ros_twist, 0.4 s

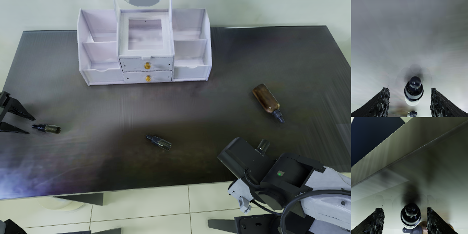R 167 -263 25, 42 -39 -82, 67 75 -1, 42. L 314 367 33, -11 -53 -84, 97 -23 1, 41. Camera 54 -1 567, 44 -8 -90, -8 -100 5

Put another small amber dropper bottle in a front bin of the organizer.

right_twist: {linear: {x: 0.000, y: -0.002, z: -0.007}, angular: {x: 0.01, y: -0.01, z: 0.00}}
right_gripper: {position: 0.042}
left_twist: {linear: {x: 0.000, y: -0.001, z: -0.007}, angular: {x: 0.00, y: 0.00, z: 0.01}}
left_gripper: {position: 0.040}
